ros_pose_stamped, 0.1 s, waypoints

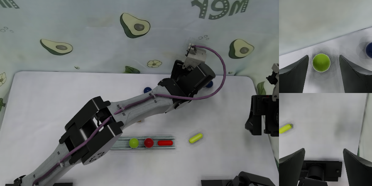R 179 -348 168, 41 0 -91, 0 -100 0, 69. L 395 -185 36, 77 -28 -58, -33 -94 1, 56. Camera 42 2 729, 39 -2 -92, -2 -100 1
right_pose: {position: {x: 0.1790, y: -0.3482, z: 0.1685}, orientation: {x: -0.977, y: 0.002, z: -0.212, w: 0.002}}
right_gripper: {position: 0.0691}
left_pose: {position: {x: 0.3954, y: -0.1848, z: 0.0356}, orientation: {x: 0.875, y: -0.149, z: 0.453, w: 0.082}}
left_gripper: {position: 0.0555}

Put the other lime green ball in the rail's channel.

right_pose: {position: {x: 0.1794, y: -0.3491, z: 0.1688}, orientation: {x: -0.976, y: 0.006, z: -0.217, w: 0.000}}
right_gripper: {position: 0.0700}
left_pose: {position: {x: 0.3900, y: -0.1789, z: 0.0216}, orientation: {x: 0.881, y: -0.155, z: 0.441, w: 0.071}}
left_gripper: {position: 0.0123}
